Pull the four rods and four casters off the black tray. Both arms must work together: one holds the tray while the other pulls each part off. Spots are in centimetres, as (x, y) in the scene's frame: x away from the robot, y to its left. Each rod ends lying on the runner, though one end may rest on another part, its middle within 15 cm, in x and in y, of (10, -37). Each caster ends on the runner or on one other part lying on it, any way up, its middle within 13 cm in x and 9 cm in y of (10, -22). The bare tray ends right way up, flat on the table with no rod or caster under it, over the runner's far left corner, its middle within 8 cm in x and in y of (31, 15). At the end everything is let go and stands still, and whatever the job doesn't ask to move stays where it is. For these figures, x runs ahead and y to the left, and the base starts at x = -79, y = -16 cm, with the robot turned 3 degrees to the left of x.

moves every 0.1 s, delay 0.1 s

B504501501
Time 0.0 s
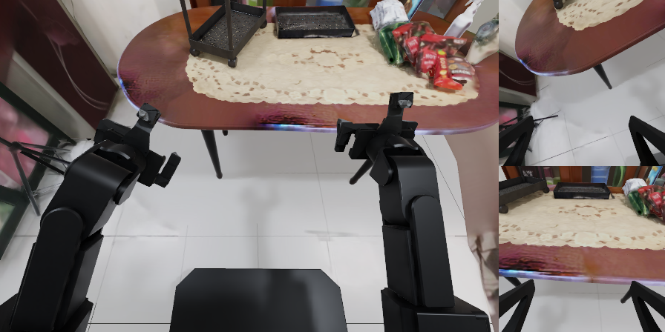C560 R564597334500536593600500500100e575609218 L449597319498561579585543469099e415600218

L504501499 B509503500
L504501499 B514504500
L504501500 B518506500
L503502500 B520507500
L503502500 B520507500
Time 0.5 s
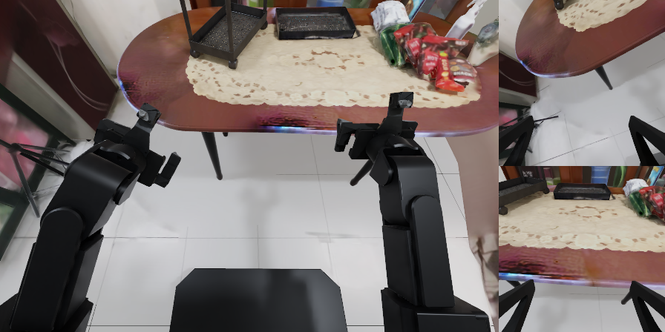C560 R563598338499536593600500502100e576609221 L449598321497561579585543470099e417601219

L504501499 B520507500
L504501499 B520507500
L504501499 B520506500
L503502500 B520506500
L504502500 B520506500
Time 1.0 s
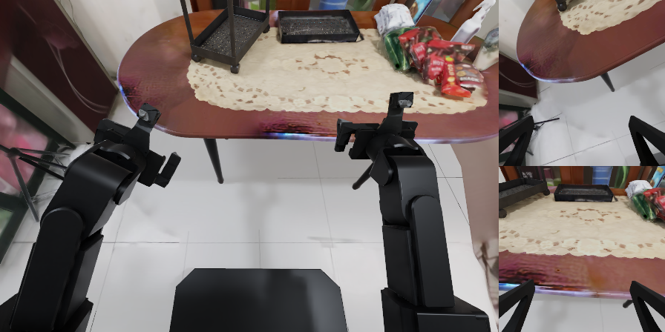C560 R563597335500536593600500500100e574609218 L448597320499561579585543469099e414600218

L504501499 B520507500
L504501499 B519507500
L504501500 B519507500
L503502500 B519507500
L503502500 B520507500
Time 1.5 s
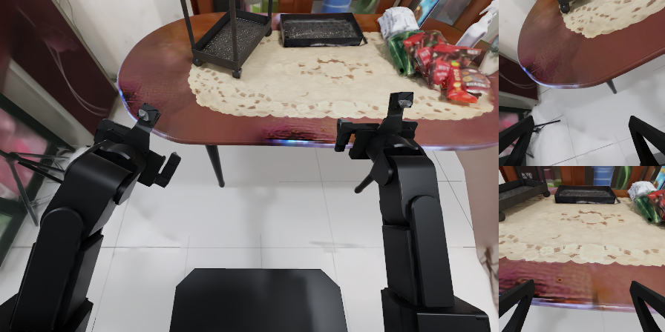C560 R561596336500536593600500501100e573607219 L446595320498561579585543469099e413599218

L503501499 B520507500
L504501499 B520507500
L504501500 B520507500
L504502500 B520507500
L504501500 B520506500
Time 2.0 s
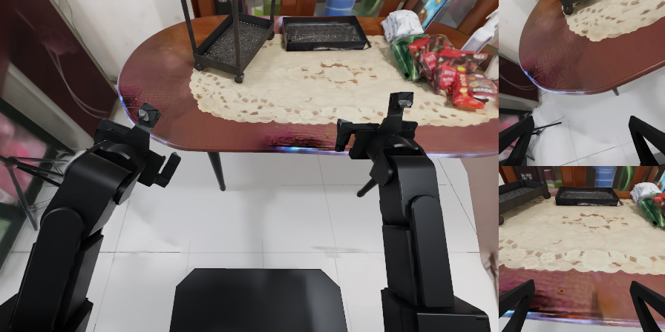C560 R562594334500536593600500500100e573606217 L447594319499561579585543469099e413597218

L504501499 B520506500
L504501499 B520506500
L504501500 B520507500
L504502500 B520507500
L504502499 B520507500
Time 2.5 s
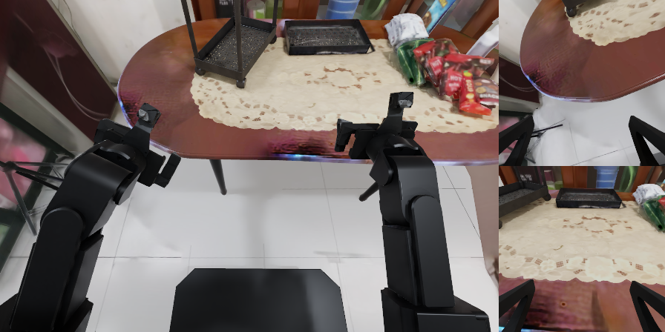C561 R563598335500536593600500500100e574609219 L448598320498561579585543469099e414601218

L504501499 B520507500
L504501499 B519507500
L504501500 B519507500
L503502500 B519507500
L503502500 B520507500
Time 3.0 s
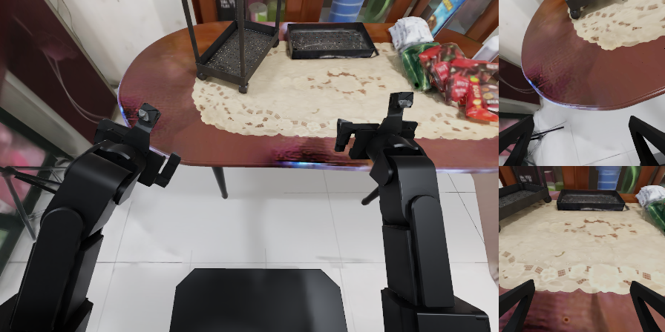C560 R563598336499536593600500501100e575609220 L448597320498561579585543470099e415601219

L504501499 B520507500
L504501499 B520506500
L504501500 B520506500
L503502500 B520506500
L504502500 B520507500
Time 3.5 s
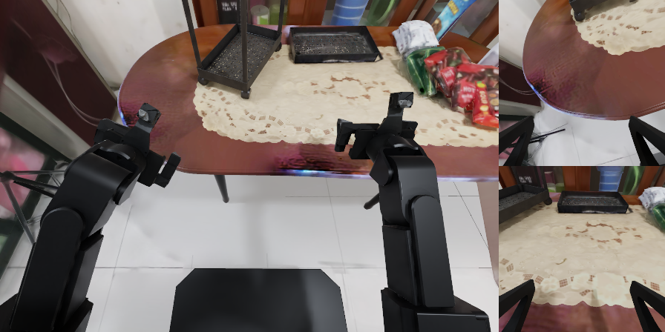C560 R564597335502536593600500498100e573608219 L449597323500561579584543468099e413600222

L504501499 B520507500
L504501499 B520507500
L504501499 B520507500
L504501500 B520507500
L504502500 B520507500
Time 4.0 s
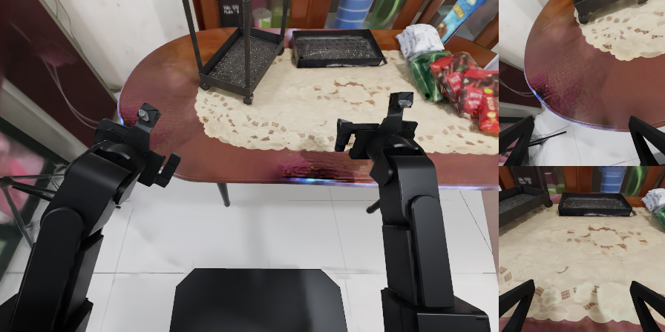C560 R560598335500536593600500500100e571610218 L445598320499561579585543469099e411601218

L504502499 B520507500
L504501499 B520507500
L503501500 B519507500
L504502500 B519506500
L503502500 B519506500
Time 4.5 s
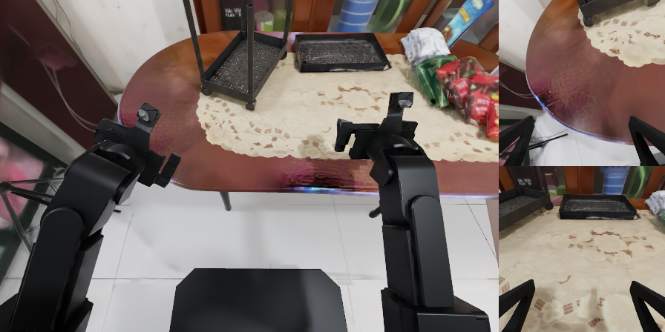C560 R565597337500536593600500500100e576608220 L449597322499561579585543469099e416600220

L504501499 B520506500
L504501499 B520507500
L504501499 B520507500
L504502500 B520507500
L504502500 B520507500
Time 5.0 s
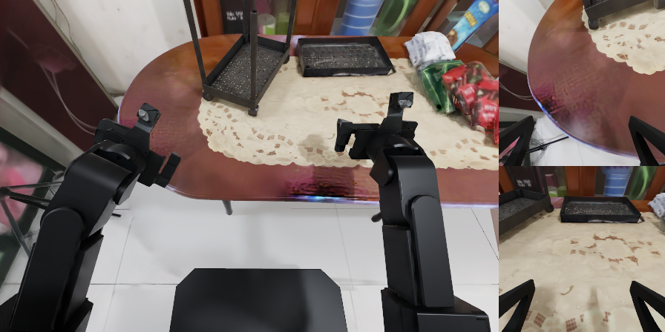C560 R563596336500536593600500500100e575608219 L448596320498561579585543469099e415599219

L504502499 B520507500
L503501499 B520507500
L504501499 B520507500
L503501500 B520507500
L504501500 B520506500
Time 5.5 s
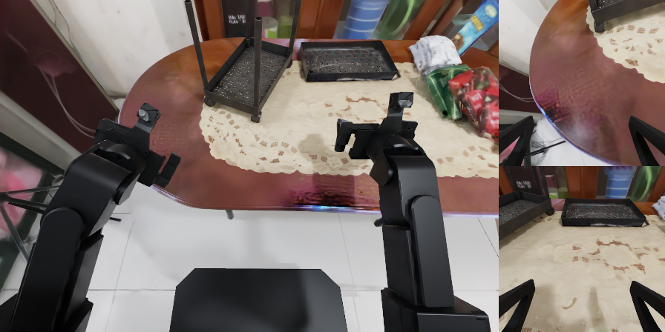C560 R559595340499536593600500501100e571606223 L444594324498561579585543469099e411598222

L503502500 B520506500
L504501500 B520506500
L504501499 B519507500
L504501500 B519507500
L504501500 B519507500
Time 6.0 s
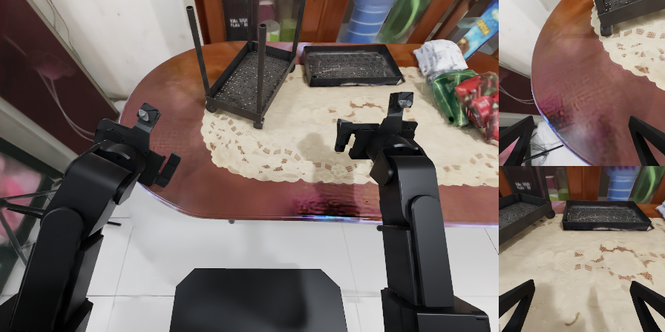C560 R562596335500536593600500500100e573607219 L447596320498561579585543469099e413599218

L504501499 B520507500
L504501499 B520507500
L504502500 B520507500
L504502500 B520507500
L503502499 B520507500
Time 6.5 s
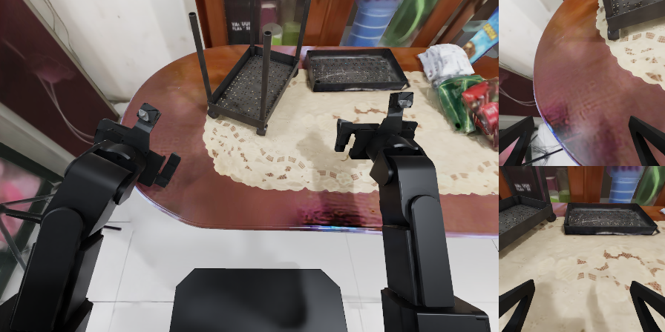C560 R563596336500536593600500501100e574607219 L448596320498561579585543469099e414599218

L504501499 B520506500
L504501499 B520506500
L504501500 B520506500
L504502500 B520507500
L504502500 B520507500
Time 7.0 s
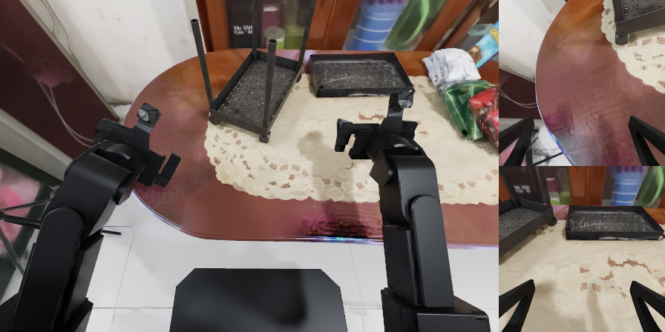C560 R562597337499536593600500501100e574609220 L447597320497561579585543470099e415600218

L504501499 B520507500
L504501499 B520507500
L504501499 B519507500
L504502500 B519507500
L504502500 B519507500
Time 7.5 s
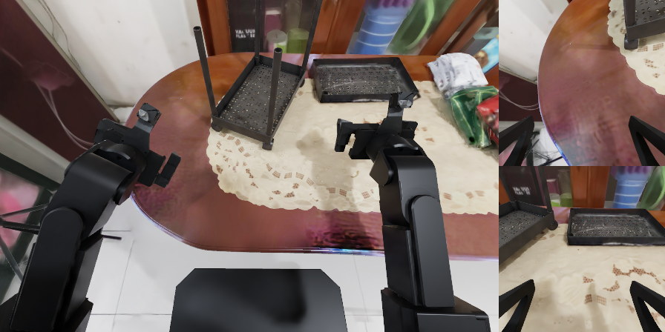C559 R562597337498536593600500502100e575608221 L447597320497561579585543471099e416600218

L503501500 B520507500
L502501499 B520506500
L502501499 B520506500
L502501499 B520506500
L503501500 B520507500
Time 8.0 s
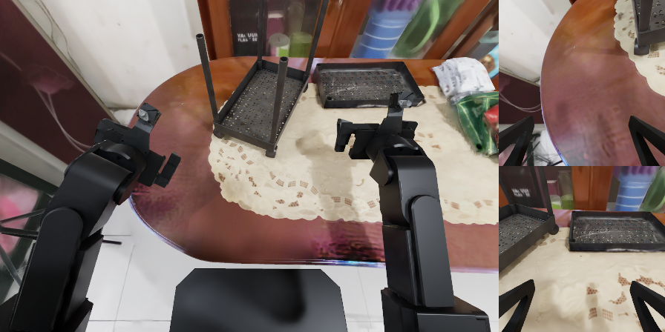C560 R560597336501536593600500500100e570609219 L445597321499561579585543469099e411600220

L503501500 B520507500
L502500500 B520507500
B520507500
B520507500
L502501500 B520507500
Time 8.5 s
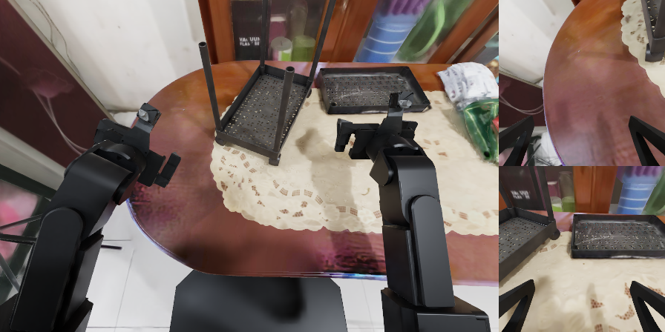C560 R561601338500536593600500500100e572612222 L446601323499561579585543469099e412604222

L502501500 B520507500
B520507500
B520507500
B519506500
B519506500
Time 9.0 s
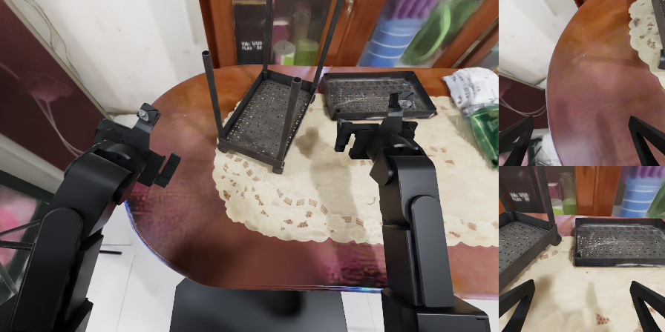C560 R561600337500536593600500500100e572612221 L446600323498561579585543469099e412603221

B519506500
B520507500
B520507500
B520507500
B515505500
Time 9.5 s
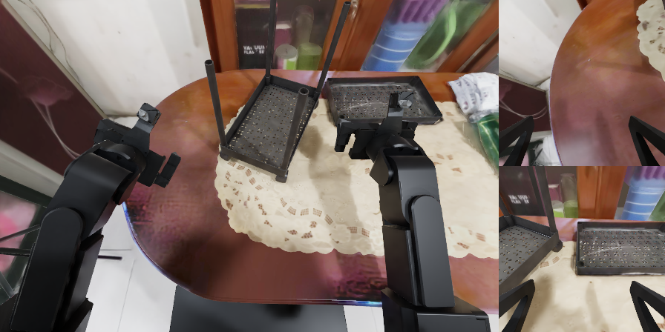C559 R565599336499536593600500501100e577611219 L450599320498561579585543470099e417602218

B510504500
B506502500
hold
hold
hold
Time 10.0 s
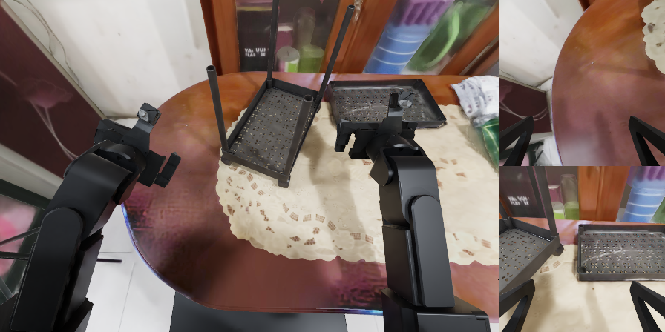C560 R561597336500536593600500500100e572608219 L445597321498561579585543469099e412600220

hold
R498498496501498500460 L502499503497500500460
R497498492502496501460 L505498507495499500460
R495497484502493502470 L511494517492499500460
R497496479503492501491 L515497521487499499480
R495489471506489501500 L520495530483499498500
